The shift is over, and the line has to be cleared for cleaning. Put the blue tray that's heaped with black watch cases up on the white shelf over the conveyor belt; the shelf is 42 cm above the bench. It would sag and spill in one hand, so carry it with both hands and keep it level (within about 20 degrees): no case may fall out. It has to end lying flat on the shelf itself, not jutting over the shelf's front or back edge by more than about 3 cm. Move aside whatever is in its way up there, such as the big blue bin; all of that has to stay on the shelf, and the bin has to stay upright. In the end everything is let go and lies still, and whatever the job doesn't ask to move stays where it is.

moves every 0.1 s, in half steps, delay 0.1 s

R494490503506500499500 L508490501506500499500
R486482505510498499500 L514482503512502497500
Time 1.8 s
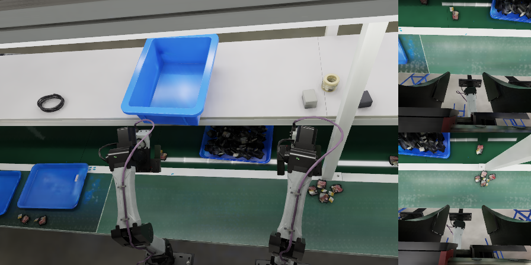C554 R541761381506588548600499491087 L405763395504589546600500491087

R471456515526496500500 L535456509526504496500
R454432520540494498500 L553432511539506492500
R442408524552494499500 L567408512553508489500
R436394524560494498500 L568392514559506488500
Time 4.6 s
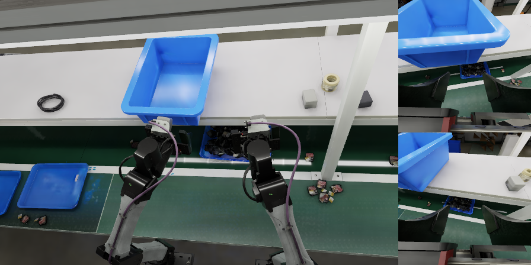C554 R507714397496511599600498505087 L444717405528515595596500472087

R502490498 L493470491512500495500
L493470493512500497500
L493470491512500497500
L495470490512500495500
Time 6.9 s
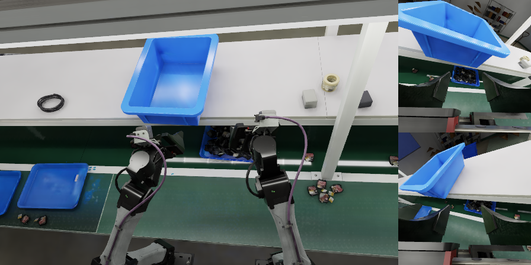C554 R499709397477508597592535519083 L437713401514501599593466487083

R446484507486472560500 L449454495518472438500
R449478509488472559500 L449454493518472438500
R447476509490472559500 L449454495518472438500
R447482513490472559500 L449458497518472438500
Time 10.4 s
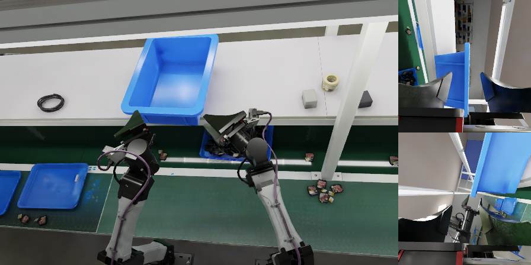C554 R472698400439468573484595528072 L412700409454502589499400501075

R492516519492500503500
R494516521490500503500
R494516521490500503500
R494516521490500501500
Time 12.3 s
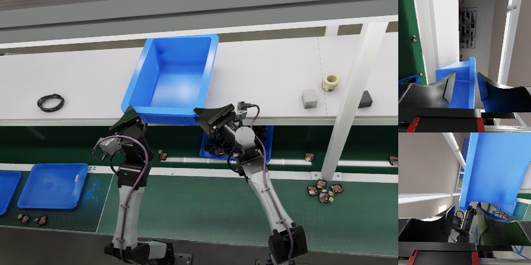C554 R463701411438471573483596523057 L403704420449506586500400507057

R492490521502504502460 L511470511514512497460
R495492515502504502460 L511478505510510499460
R494506519496504498482 L513500509502508502481
R494510519494502499486 L513506509500508502486
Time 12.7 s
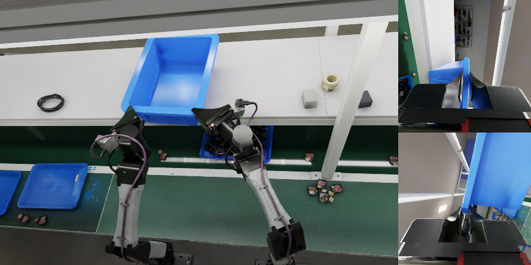C554 R462699412439468572482595527015 L402700421450502587498400501014

R494510519492502501486 L513506509500508502486
R494510519492502501486 L513506509500508502486
R488512521492502501490 L507504507500506502490
R484514524492502501490 L499502506
R463524536488504499490 L470498503502502502490
R444536546484506498490 L443492495502496502490
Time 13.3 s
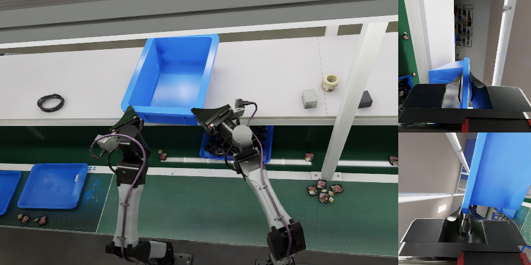C554 R461699412439468572483595528015 L402700421451502587498400501015

R450538547482506498490 L449492495
R440540550480508500490 L437494494502494504490
R429540553480510500490 L427494497
R427540555480510500490 L426494499
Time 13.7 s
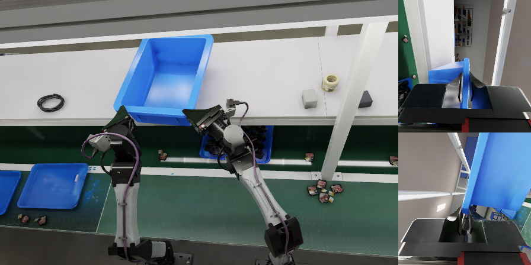C554 R452699412437468571484594529015 L393700422451502587497400501014

R423540558480512500490 L422496501
R423540560480514498490 L422496505
R431542559480514498490 L430496505
R427542559480514498490 L426496507
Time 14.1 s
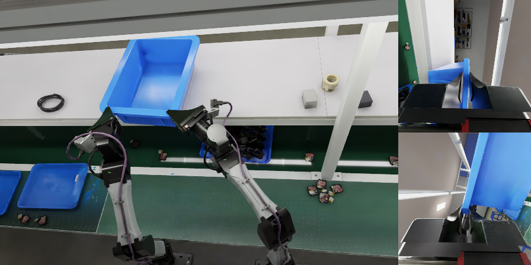C554 R439699413436468570483594529015 L380700423449501586497400500014

R427542559482514498490 L425498509
R431544559482516498490 L429498509
R429546559482516498490 L426500507498500502490
R425546557482516498490 L422500507
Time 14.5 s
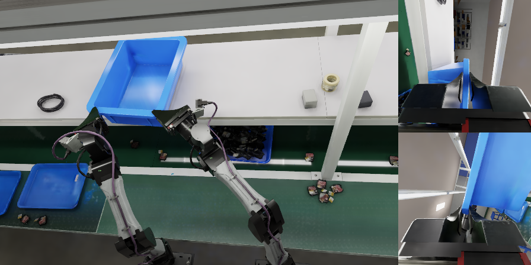C554 R427698415436468570483594529015 L368700424449501586497400499014

R431546557482514498490 L426502507
R429536551484512500490 L431504509496504502490
R426528541486510499490 L435506514496508500490
R433526537486510501490 L445506515496508500490
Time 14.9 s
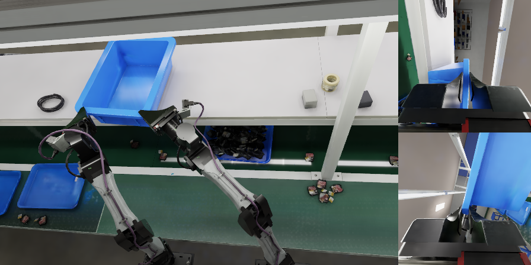C554 R415698416436468570483594529014 L356700426450501586497400500014

R449524535486510501490 L461508512496508500490
R463520530488508503490 L477508510496508500490
R475520529488508503490 L485508507496506500490
R480522526488508505490 L492510505496506500490
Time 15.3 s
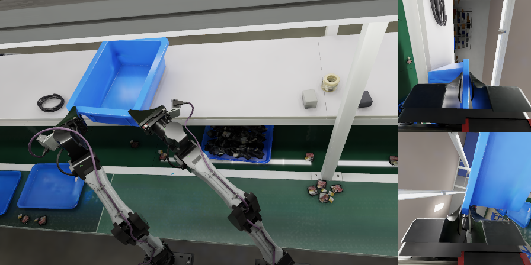C554 R407698417436468570484594529014 L348700428451501587497400500014

R488522525488506505540 L498510502496506500540
R490522525488506505540 L500510502496504500540
R490522523488506503533 L502508502496504500533
R489530527490506501500 L502504504
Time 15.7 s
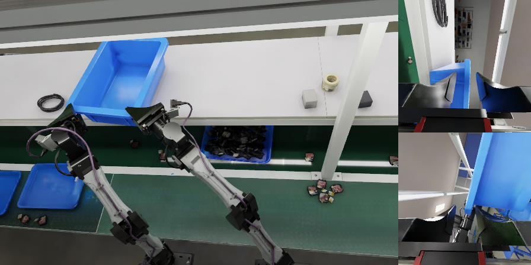C554 R406697417437467571483594528053 L347700428452502587496400501053

R489532527490506499500 L504502504
R489534527490506499500 L504500504
R489534527490506499500 L502498504
R489534527490506499500 L502498504
R496534518490506499500 L506498497
R503534510490506499500 L509498491
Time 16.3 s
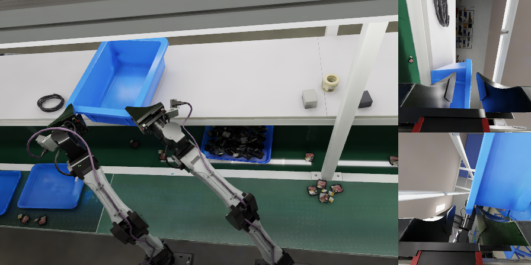C554 R406696417438467571482594528055 L347701428452503588496400502054

R523534488490506497500 L519498472
R550510457494506499500 L530498453
R568480435 L539492442500504504500
R575480441503508492500 L548480431505504508500
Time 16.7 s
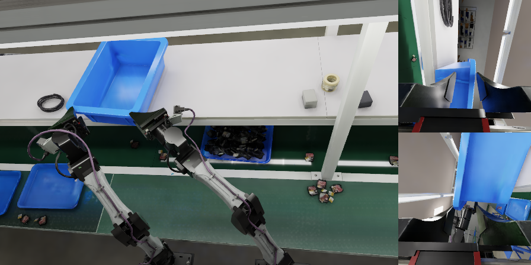C554 R409705416438474574486596523056 L348704425452506587494400504054

R575478445509512485500 L550478431505504508500
R580484458509518473500 L550492435501508512500
R586492470511524463500 L551500443498512518500
R586506480508526455500 L548514457490516525500
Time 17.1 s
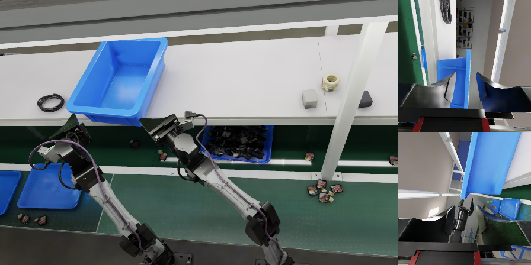C554 R419703408441476577494597526056 L354701415452503588496400502054

R585528488503530447500 L547518471489520533500
R586542494501532444500 L546522481488524539500
R586548496498532442500 L545524488486524542500
R588548494498530440495 L545514488490526545500
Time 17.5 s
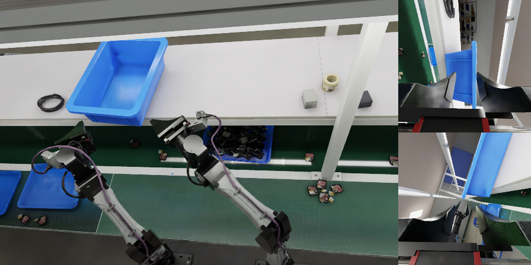C554 R431702405448483583517594529056 L359707410458506591507401509054

R592546493498530442495 L547506485493526549500
R592544491498530442500 L547506483493526549496
R593544489498532442500 L549502483495526551500
R593544489498532442500 L549504483495526551500
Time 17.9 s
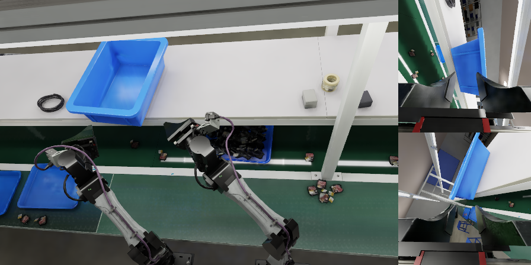C554 R443706404457494590543586527052 L364712409468508594523404516052

R595546489498532440500 L547508483495526551500
R597544489498532440500 L545508484493526551500
R599542487498532440500 L543510484493526551500
R599542487498532442495 L543514484493526549500
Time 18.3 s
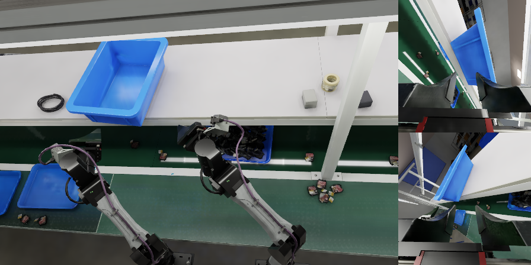C554 R454709403470501595567572520052 L369714408477508597543411517051

R599540487498532442495 L544522482490524547500
R599538487500532442500 L544528482488524545495
R595534487499530446500 L543530484488524541495
R577526489498524456500 L537526486489520531500
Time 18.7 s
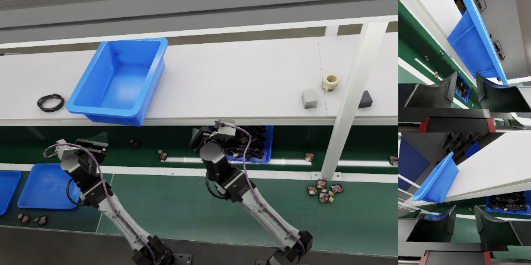C554 R466714401485504599584552510047 L373717406485508598561423516048

R569518489498520462500 L535526489491518527500
R559520488499518466500 L533522489490516525500
R555522489497516468500 L535518489492516523500
R549514489500514474500 L535516489494516521500
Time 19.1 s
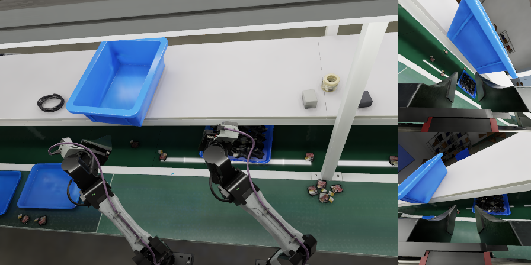C554 R474716400495505600593537503047 L375720405489512599570431517047

R543506490500512480500 L535510489496516518500
R535504491501510486500 L531504491497514514500
R533500491501508488500 L531504491499514514500
R533500491503508488500 L531502491499514514500
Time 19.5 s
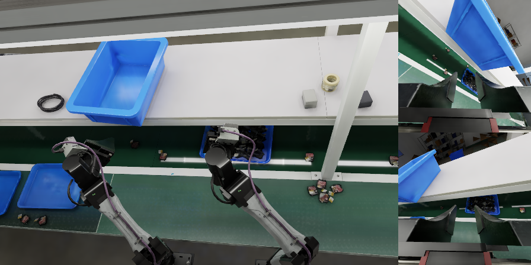C554 R478718400500506600596528498047 L377722405491515598575435517047

R533500491503510488500 L531502491499514514500
R533498491503510488500 L533502491499514514500
R527494493503508492500 L531500491499512512500
R522494494501504494500 L529498491501510510500
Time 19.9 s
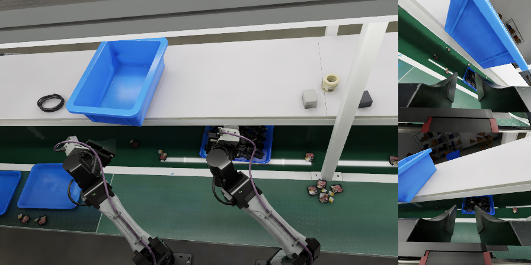C554 R481719399504506600597523495047 L377723404493517598577439516047

R517494492 L527496491501510508500
R515494493 L525492492503508508500
R515494493 L526492494503508508500
R515494493 L524492494503508508500
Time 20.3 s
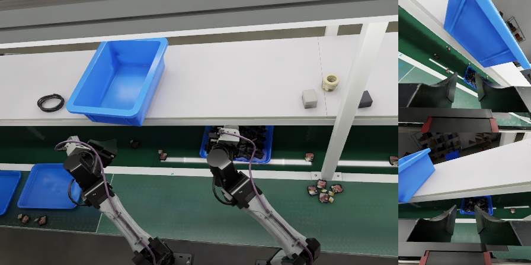C554 R482719400505505600598521494047 L378724404494517598578440516047

R515494493 L524492494503508506500
R513494493 L521492492503508506500
R513494493 L521490492503508506500
R511496493 L521490492503508506500
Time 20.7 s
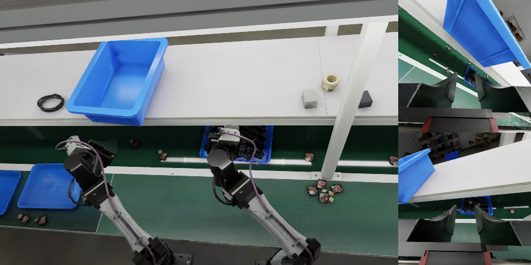C554 R482719399505505600598521494047 L378724404494518598578440515047

R510498495 L522490494505508506500
R510498495 L522488494505508508500
R510498495 L520488494505506508500
R510498495 L522488494505508508500
R510498495 L522488494505508508500
R510498495 L522488494505506508500
R508500495 L522488494505506508500
